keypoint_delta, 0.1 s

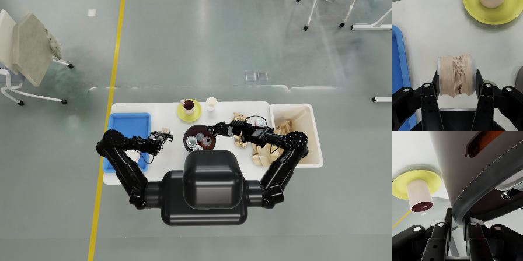R 80 1129 362, -71 64 29, -62 -36 -70, 15. L -199 1214 356, 9 84 53, 98 3 -21, 49. Camera 1375, 0 96 29, 100 0 0

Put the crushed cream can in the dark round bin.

R500500500497498497503502504 L524437515486496500573496495
